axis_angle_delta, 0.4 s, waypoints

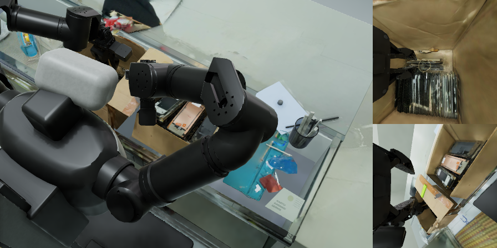R 369 29 305, 50 43 -75, -57 81 8, 83. L 439 284 74, 9 0 -100, -100 0 -9, 17. Camera -163 -460 1216, 42 27 -87, 54 -84 0

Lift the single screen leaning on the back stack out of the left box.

right position: 0.0 0.0 0.0; rotation: 0.35 0.18 0.92 0.2; gripper: 8.3
left position: 0.0 0.1 -0.4; rotation: 0.94 0.17 0.31 0.1; gripper: 1.8
